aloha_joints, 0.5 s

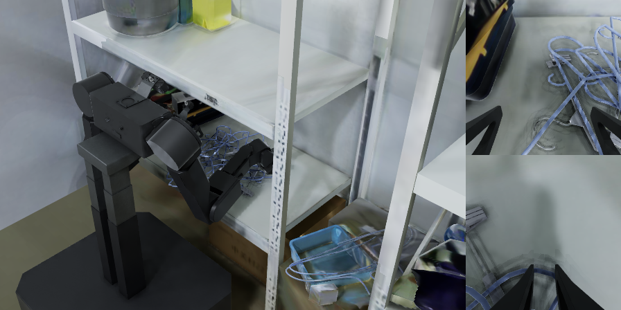R joints -23 -5 9 -78 -3 -22 69, 533 -124 29, 51 3 -86, -17 -98 -13, 23. L joints 2 -6 2 108 6 0 -58, 440 240 88, 78 0 -63, 0 -100 -1, 99. Camera -833 -1286 1410, 57 57 -59, 71 -70 0
[0.030, -0.105, 0.034, 1.878, 0.108, -0.006, -1.018, 0.99, -0.399, -0.088, 0.163, -1.354, -0.053, -0.379, 1.202, 0.23]

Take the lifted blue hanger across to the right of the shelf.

[0.030, -0.105, 0.034, 1.878, 0.108, -0.006, -1.018, 0.99, -0.426, -0.076, 0.264, -1.488, -0.036, -0.477, 1.380, 0.24]
